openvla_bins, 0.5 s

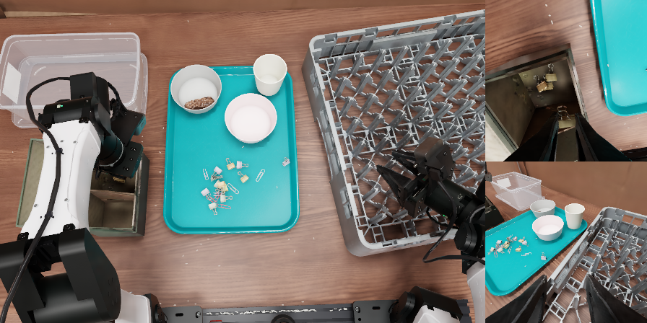R 266 3 733, -62 -52 59, 74 -64 21, 39. L -238 13 816, 1 30 95, 97 24 -9, 18. Camera 906, -1 -30 -95

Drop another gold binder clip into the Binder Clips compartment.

128 128 128 128 128 128 109 115 132 139 126 126 121 37
